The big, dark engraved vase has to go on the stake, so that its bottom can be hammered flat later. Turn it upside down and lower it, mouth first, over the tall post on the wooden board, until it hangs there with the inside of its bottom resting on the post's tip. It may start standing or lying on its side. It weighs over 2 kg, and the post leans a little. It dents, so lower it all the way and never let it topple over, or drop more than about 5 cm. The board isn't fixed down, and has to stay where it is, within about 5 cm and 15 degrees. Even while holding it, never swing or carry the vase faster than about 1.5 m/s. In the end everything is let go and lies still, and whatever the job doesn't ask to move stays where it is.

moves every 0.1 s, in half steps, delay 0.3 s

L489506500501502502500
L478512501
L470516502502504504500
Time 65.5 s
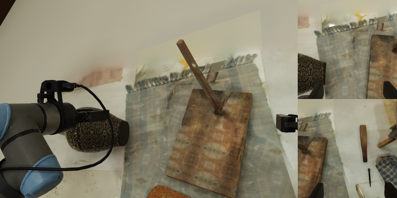C553 R533630300510588546597501477088 L398630330511588547598499478087

L482508504
L484508503503502503500
L479510503503502503500
L470516502503504503500
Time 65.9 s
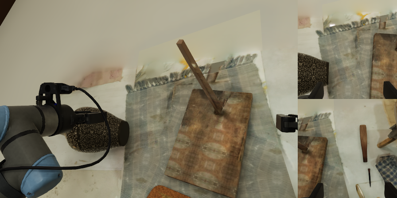C553 R533630300510588546597501477088 L393632331510588547597501477087

L470516502502504504500
L472516502502504504500
L473516503502504505500
L481510502
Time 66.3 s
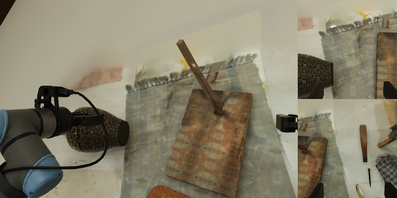C553 R533630300510588546597501477088 L389635331510587548597503475087

L481510502
L479510503503502503500
L473516503503504503500
L473516503504504505500
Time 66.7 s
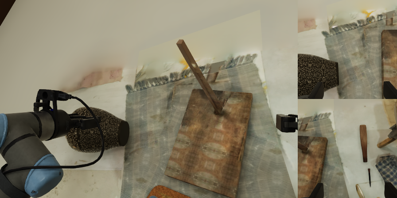C553 R533630300510588546597501477088 L385637331508587549596506473087

L472514502502504504500
L470516502502504505500
L470514502502504504500
L475514503503502503500
